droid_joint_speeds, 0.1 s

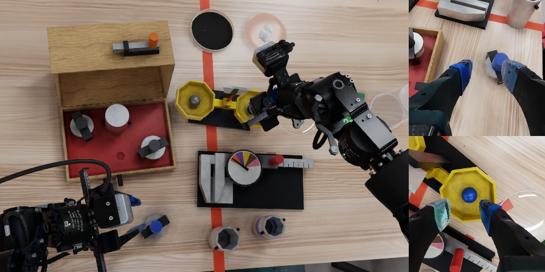R joints 48 16 -61 51 51 0 -57, 376 -68 75, 22 19 -96, 50 -86 -5, 29. L joints -9 -53 51 63 2 -44 -44, 185 149 74, 13 -85 -51, -98 -20 8, 32. Camera 152 207 873, 20 -20 -96, -4 -98 20

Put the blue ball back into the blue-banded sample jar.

[0.00, 0.00, 0.00, 0.00, 0.00, 0.00, 0.00, 0.67, -0.25, 0.16, 0.33, -0.58, 0.60, 0.24, -0.87, 0.61]
